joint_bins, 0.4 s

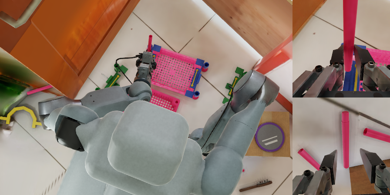R joints 11 80 -138 109 92 -33 38, 142 -280 72, 4 -34 -94, 100 9 1, 36. L joints 60 -60 23 -94 -52 1 -58, 454 161 147, 78 17 -60, 22 -98 0, 15. Camera 1 -3 1792, 15 6 -99, 37 -93 0

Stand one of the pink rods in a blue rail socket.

128 128 128 128 128 128 128 92 115 120 129 158 138 112 144 0
